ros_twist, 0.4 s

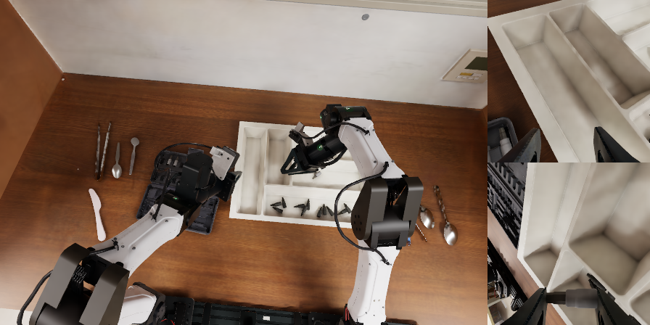R 392 -72 108, -27 65 -71, 29 -65 -71, 34. L 367 83 120, 65 -48 -59, -50 -85 15, 36. Camera 58 35 845, 43 3 -90, 10 -99 2

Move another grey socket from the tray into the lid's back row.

right_twist: {linear: {x: -0.018, y: 0.048, z: 0.010}, angular: {x: 0.15, y: 0.59, z: -0.36}}
right_gripper: {position: 0.027}
left_twist: {linear: {x: -0.028, y: -0.075, z: 0.016}, angular: {x: -0.44, y: -0.12, z: 0.52}}
left_gripper: {position: 0.036}
